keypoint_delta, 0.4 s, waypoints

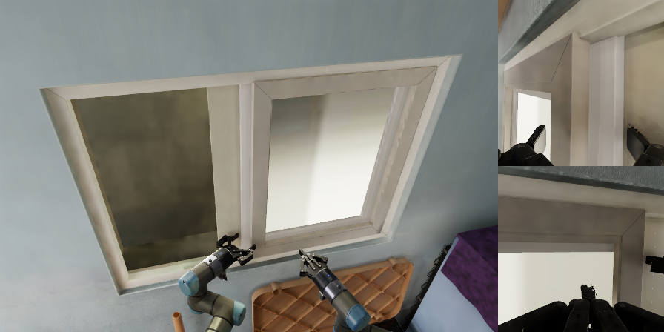R 206 1007 832, -49 0 87, -87 0 -49, 0. L -8 1022 909, 65 9 75, -76 0 65, 87. Camera 1750, 0 58 81, 100 0 0

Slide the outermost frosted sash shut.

R499500499498501498506500503 L510499503
